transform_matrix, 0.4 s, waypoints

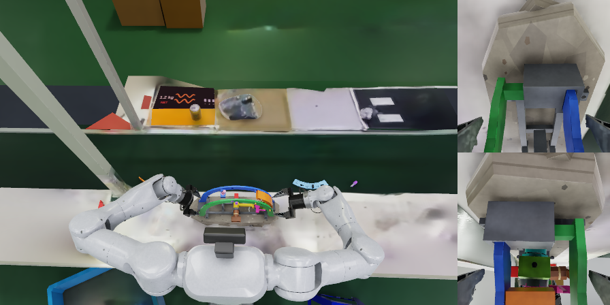R 349 -206 95, -1 86 -50, -100 -1 0, 81. L 340 147 101, 1 -50 -87, 100 2 0, 82. Camera -124 -32 1317, 53 4 -85, 3 -100 -2
right matrix: 0.009 -1.000 -0.007 0.349 -0.502 -0.011 0.865 -0.206 -0.865 -0.004 -0.502 0.095; gripper: 0.081
left matrix: -0.019 1.000 0.012 0.340 0.865 0.023 -0.501 0.147 -0.501 0.000 -0.865 0.101; gripper: 0.082

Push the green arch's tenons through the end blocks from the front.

right matrix: 0.007 -1.000 -0.014 0.347 -0.501 -0.016 0.865 -0.196 -0.866 0.001 -0.501 0.089
left matrix: -0.020 1.000 0.009 0.339 0.867 0.022 -0.499 0.142 -0.499 -0.002 -0.867 0.091
